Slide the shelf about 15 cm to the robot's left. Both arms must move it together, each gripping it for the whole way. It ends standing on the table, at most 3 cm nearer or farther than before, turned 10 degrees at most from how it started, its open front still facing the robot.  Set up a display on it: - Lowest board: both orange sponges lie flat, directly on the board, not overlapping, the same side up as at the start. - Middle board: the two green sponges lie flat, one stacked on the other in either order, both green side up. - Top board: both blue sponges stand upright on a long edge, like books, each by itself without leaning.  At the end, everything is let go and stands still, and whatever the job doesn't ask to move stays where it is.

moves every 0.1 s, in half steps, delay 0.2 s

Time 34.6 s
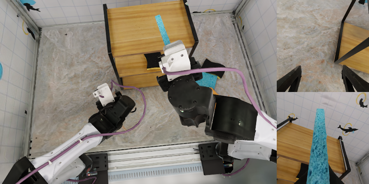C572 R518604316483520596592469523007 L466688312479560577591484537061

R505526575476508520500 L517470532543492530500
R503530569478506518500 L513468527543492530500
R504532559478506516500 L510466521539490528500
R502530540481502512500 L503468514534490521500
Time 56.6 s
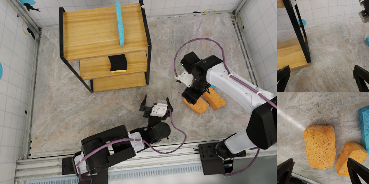C572 R560700311512599491568499574079 L518696310513517598598510485095

R510498479490502495500
R510498479490500495500
R510498479490500495500
R510498479490500495500
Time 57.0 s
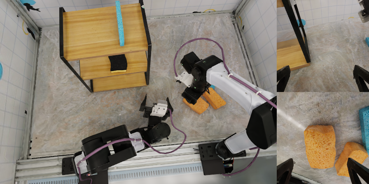C572 R560700311512599491568499574079 L518696310513517598598510485095

R510498479490502495500
R510498479490502495500
R510498481490500495500
R508498485492500495500
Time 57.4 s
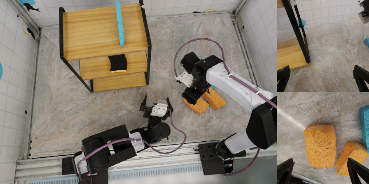C572 R560700311512599490568499574079 L518696310513517598598510485095

R508498485492500495500
R507498487494500497500
R507498487494500497500
R507498487494500497500
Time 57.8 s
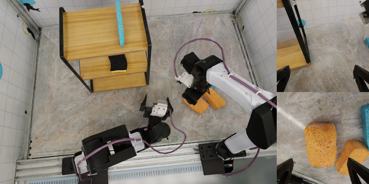C572 R560700310513599489568499574079 L518696310513517598598510485095

R507498487494502497500
R507498487494502497500
R507498489494502497500
R505498488494500497500
R505500490
R505500490
R505500490
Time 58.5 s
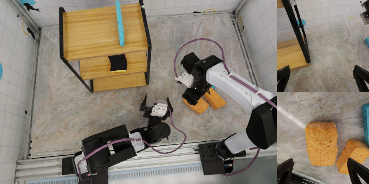C572 R561700310513599489568500574079 L518696310513517598598510485095

R509518489
R513538485494500495500
R516558481494500495500
R518572484494498497500
R511570495
R506566503
R501556506
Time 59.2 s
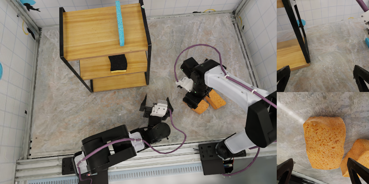C572 R563706306515597484568502573079 L518696310513517598598510485095

R502550504
R502542504
R502538502
R502534500
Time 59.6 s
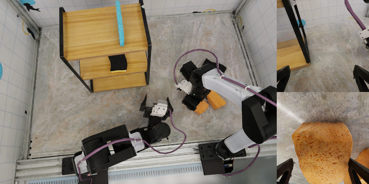C572 R563713306515598484568502574079 L518696310513517598598510485095

R504532500
R504528498
R504526496
R504522496500498500465
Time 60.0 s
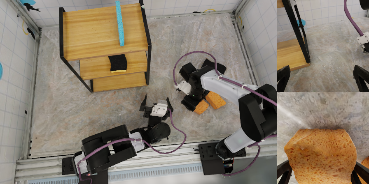C572 R563717307514598485568501574079 L518696310513517598598510485095

R504520496500498498465
R505518494500498498481 L502502500
R505518494500498498488 L504504498500498500500
R505502494500498498488 L508506499500496498500
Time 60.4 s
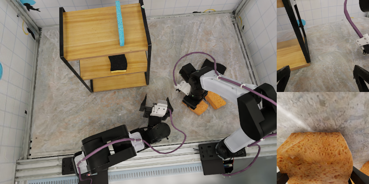C572 R563718307514598485568501574057 L518696310513517598598510485095

R505484494500498498488 L512504499502492496500
R505466494 L518502500503490494500
R505450494 L524496502503488490500
R504428496 L527492507503486490500
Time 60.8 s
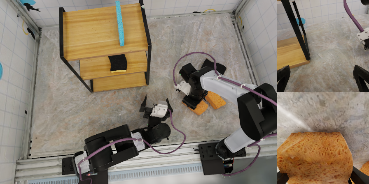C572 R563717307514598485568501574057 L519699310513518598598512485095

R507414495 L527494509503484492500
R507418509502504500490 L531496509505482492500
R508428521502510498490 L533498509505482494500
R508444543502518500490 L541494512505482494500
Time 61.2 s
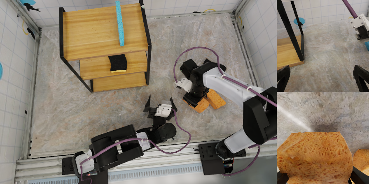C572 R562709309513598487568501574057 L523699310510517598599508488095

R504456559504524500490 L547490515505482494500
R506478539498522498490 L531488511502486496500
R500494538498526498490 L535488511502486498500
R496498544498530500490 L543486514502486498500
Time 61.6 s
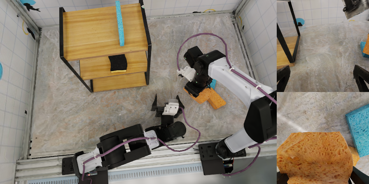C572 R562700319510599492573498568057 L531699312506514599600505494095

R494496544500528500490 L543486514502488498500
R487498555504534502490 L523490506502490500500
R480500556506540503490 L502498500502492504500
R468504559506548505490 L496500500502492504500
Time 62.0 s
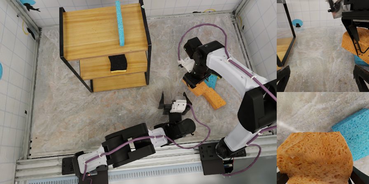C572 R560699327508599493580498560057 L538697315503513599600502497095

R460506556508552505490 L498498500502492502500
R450506535506556505490 L500494500502494502500
R440506520506556505490 L500494500502494502500
R434506502505552507490 L500494500502494502500
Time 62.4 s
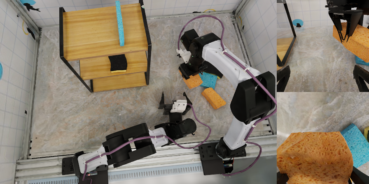C572 R556699337505600496591497542057 L538698315502513599600503497095

R433506491505544507490 L500494500502494500500
R440506492506538505490 L500494500502494500500
R456506500506530505490 L500494500502494500500
R464506502506524505490 L500494500502494502500
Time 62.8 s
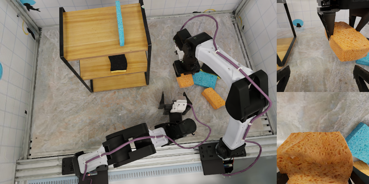C572 R548699338502600497598498521057 L538698315502513599600503497095

R465506505506520505490 L500494500502494500500
R463506504506518505490 L502494500
R462506502508514505490 L502494498
R463506504508514503490 L504494498
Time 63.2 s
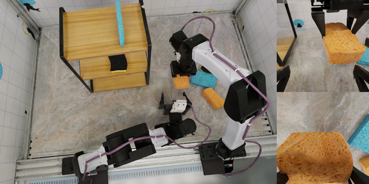C572 R545699336501600496600499509057 L537698315501513599600503498095

R463506504508514503490 L504494500
R470506503506512503490 L504494500
R475506506506508503490 L504494500
R479506508506506503490 L504492500
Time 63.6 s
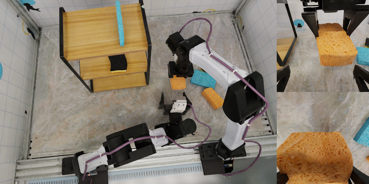C572 R542699335501600497600499503057 L537698315501513599600503498095

R481506510506504503490 L504492500
R481506510506502503490 L502494498
R481506510506502503490
R481506510506502503490
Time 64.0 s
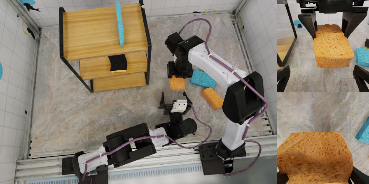C572 R541699335501600497600499501057 L538698315501513599600503499095

R481506510506500503490
R481506510506500503490
R481506510506500503490
R481506510506500503490
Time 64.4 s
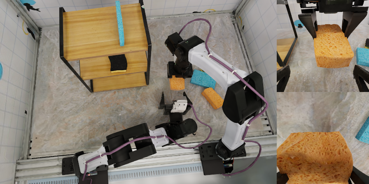C572 R541699335501600497600499500057 L538698315500513599600504499095

R481506510506500503490
R481506510506500503490
R485504509506500503490
R489502507
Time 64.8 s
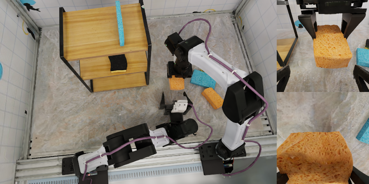C572 R541700335500600498600500500057 L538697315499513599600503500095

R495500506
hold
hold
hold
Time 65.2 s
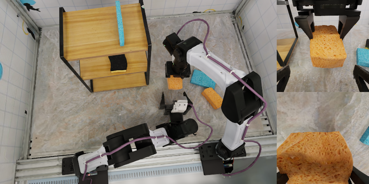C572 R539700336499600499600501501057 L538697315499513599600503500095

L504510517498498500500
L511520531
L514530544
L509538551496498504500
L502524559
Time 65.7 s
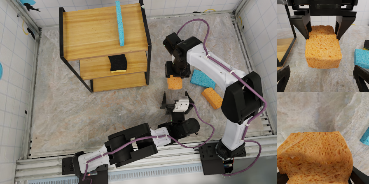C572 R539700336499600500600501500057 L540698316499512599600502501095

L502506562
L503496553
L504498545498506504500
L503506530497506506500
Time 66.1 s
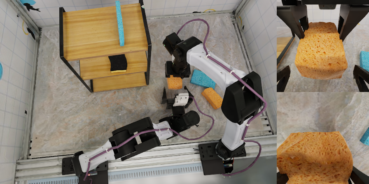C572 R539700336499600500600501500057 L540701324496513599600501504095

L504510520497508506500
L504508517498506504460
L505504515498506502460
L503502514498504502468
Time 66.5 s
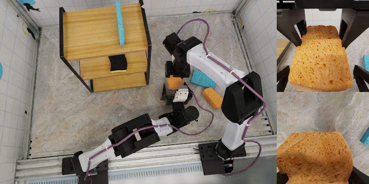C572 R539700336499600500600501500057 L540701327496513599600503504086

L505502513498506502487
L505502513498506502491
L505502513498506502491
R500500498500500500535 L505502513498506502491
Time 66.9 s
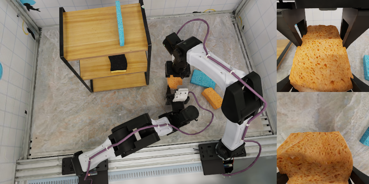C572 R539700336499600500600501500057 L540701328496513599600503504054

R500498498500500500535 L505502513498506502490
R500494498500500500523 L503502510
R500488498 L501502506
R502468498
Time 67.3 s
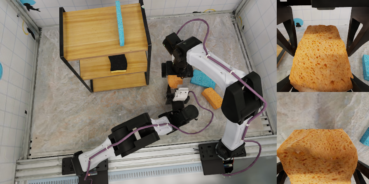C572 R539700336499600500600501500090 L540701329497514599600503502054

R502448496
R505422494
R510408485
R514430479492500495500
